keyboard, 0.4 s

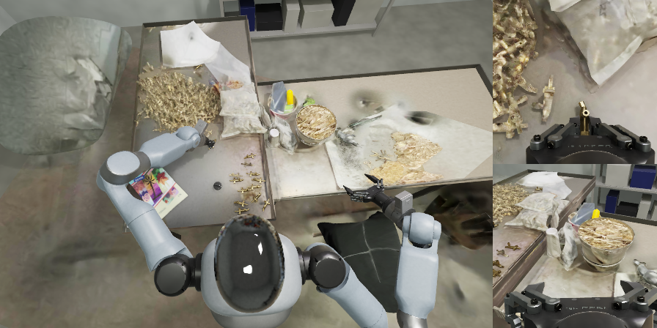R 424 959 311, -37 58 73, 89 -1 46, 103. L -195 1196 602, 22 91 36, 85 0 -52, 13. Camera 1219, -1 93 37, 100 1 0

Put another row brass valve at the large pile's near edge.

L> f1 z17
